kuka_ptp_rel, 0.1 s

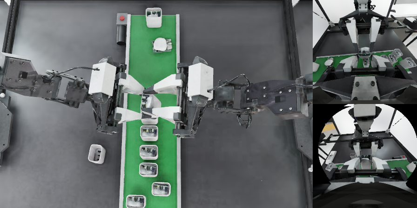R joints -5 2 44 2 -25 -2, 35 5 180, 7 95 -32, 100 -8 0, 34. L joints 10 1 44 39 -21 -29, 35 9 144, -7 -88 -47, -100 8 -1, 42. Camera -155 -24 817, 28 2 -96, 0 -100 -2

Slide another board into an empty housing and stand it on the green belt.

R: PTP_REL {A1 0.04, A2 0.05, A3 -0.07, A4 0.10, A5 0.10, A6 0.01}
R: GRIP(47.3)
L: GRIP(0.0)
